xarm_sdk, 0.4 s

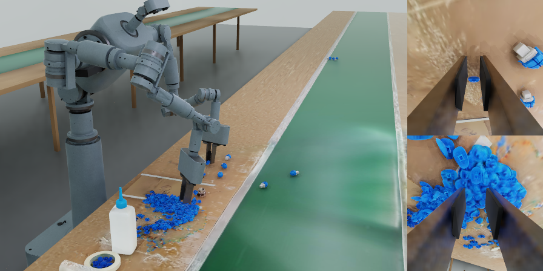R 405 -251 50, -14 -13 -98, 69 -72 0, 26. L 360 176 27, -4 -17 -98, 97 -23 0, 16. Camera 987 -1685 865, -31 89 -34, 94 33 0
right.set_servo_cartesian([405.5, -251.2, 49.6, 180.0, 11.0, 43.7])
right.set_gripper_position(248)
left.set_servo_cartesian([359.7, 175.9, 26.7, 180.0, 10.0, 76.8])
left.set_gripper_position(150)

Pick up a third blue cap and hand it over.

right.set_servo_cartesian([406.4, -251.2, 43.9, 179.8, 10.7, 44.2])
right.set_gripper_position(236)
left.set_servo_cartesian([359.5, 175.8, 25.9, 180.0, 10.0, 76.8])
left.set_gripper_position(118)
